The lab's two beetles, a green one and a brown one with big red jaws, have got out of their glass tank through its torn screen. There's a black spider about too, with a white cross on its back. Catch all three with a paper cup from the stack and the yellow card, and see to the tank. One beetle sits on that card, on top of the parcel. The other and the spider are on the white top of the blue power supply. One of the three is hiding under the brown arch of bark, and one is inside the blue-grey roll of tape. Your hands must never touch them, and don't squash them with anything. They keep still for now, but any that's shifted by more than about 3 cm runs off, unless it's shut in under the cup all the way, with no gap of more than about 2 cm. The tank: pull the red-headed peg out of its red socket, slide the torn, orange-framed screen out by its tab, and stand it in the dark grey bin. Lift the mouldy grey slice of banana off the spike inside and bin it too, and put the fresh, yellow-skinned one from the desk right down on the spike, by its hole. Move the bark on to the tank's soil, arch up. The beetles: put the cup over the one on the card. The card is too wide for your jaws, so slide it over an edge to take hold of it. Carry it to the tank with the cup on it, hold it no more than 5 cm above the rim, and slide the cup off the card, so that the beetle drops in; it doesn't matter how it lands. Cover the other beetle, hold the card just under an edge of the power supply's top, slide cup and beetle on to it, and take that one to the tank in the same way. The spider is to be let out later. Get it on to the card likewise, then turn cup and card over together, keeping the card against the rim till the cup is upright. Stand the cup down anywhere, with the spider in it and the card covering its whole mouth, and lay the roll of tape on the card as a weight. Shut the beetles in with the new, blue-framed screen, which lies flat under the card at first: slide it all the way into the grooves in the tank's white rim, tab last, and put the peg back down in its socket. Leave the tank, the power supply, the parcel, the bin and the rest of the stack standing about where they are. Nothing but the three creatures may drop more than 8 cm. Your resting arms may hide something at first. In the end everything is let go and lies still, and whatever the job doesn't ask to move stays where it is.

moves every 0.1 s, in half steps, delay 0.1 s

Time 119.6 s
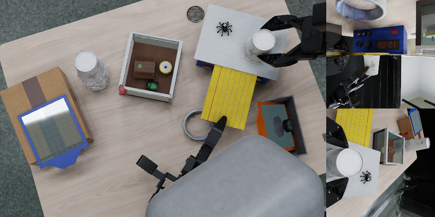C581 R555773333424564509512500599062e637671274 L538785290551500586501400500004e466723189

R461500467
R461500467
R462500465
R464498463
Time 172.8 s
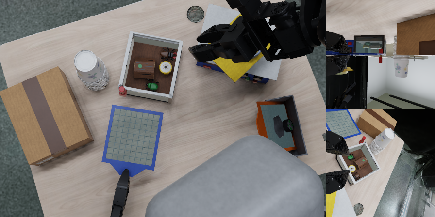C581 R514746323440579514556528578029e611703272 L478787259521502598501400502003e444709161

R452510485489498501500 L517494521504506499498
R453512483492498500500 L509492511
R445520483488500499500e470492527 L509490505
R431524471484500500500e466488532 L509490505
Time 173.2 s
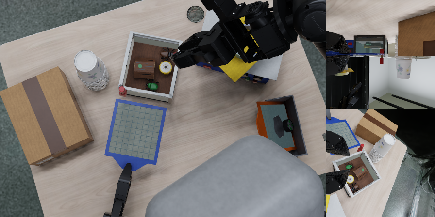C581 R504750319440580506555535576029e602705276 L479788262523501597501400501003e445710163

R462522486491500495500 L509488505
R457520482493502494500 L509488505
R445526481492508492500 L507490504
R433530471488508491500e449498519 L504494501
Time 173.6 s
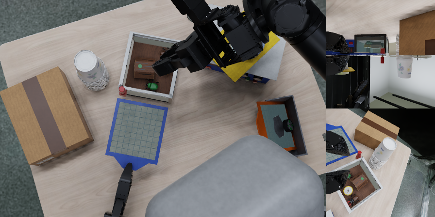C581 R494755315443582502558538572029e595704280 L480787262524500597501400500003e445710164

R457520482491504493500e477486523 L501496502
R464526486498510485500
R456534488498520477500
R456524473495512486500
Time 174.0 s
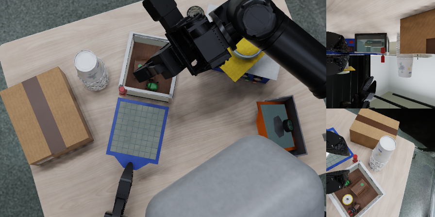C581 R485760312452588503567535565029e586705281 L480787262524500597500400500003e445710164

R471522486500516484500
R477528494503524474500
R476518481500512485500e471494507
R483516487502512486500e480490513
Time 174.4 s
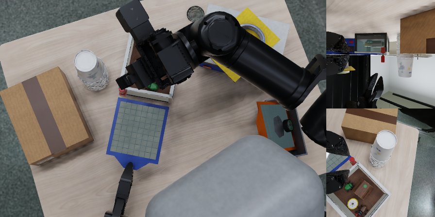C581 R478765309465593508579525555029e574707279 L480787262524500597500400500003e445710164

R493520504506518477500
R482516489502512484500
R486512492503510488500
R492514500504514487500e481484516
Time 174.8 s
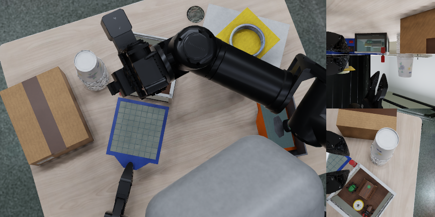C581 R476768308477597513587514548029e568706280 L480787262524500597500400500003e445710164

R488512492501512488500e480478521
R496512501506508487500
R494510500504510487500
R488510497503510488500e470482510
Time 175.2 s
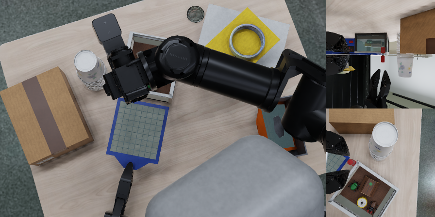C581 R475771307487598516592505540029e564704282 L480787262524500597500400500003e445710164

R492506500502506492500e482478520
R499504504
R501500504
R498500501
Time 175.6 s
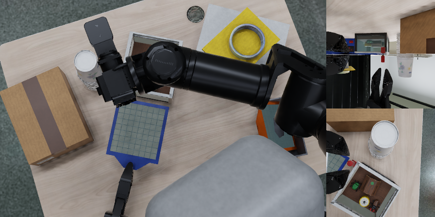C581 R474772307493598517593500537029e561701283 L480787262524500597500400500003e445710164

hold
hold
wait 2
R499516502
R501528502
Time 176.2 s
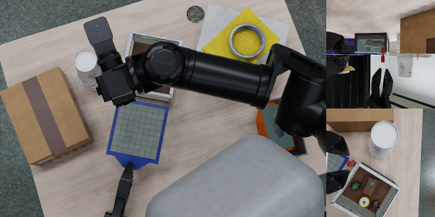C581 R473773307492598517593501537029e560701283 L480787262524500597500400500003e445710164

R504524499
R503520497e504486516
R501520498e502482521
R509520507
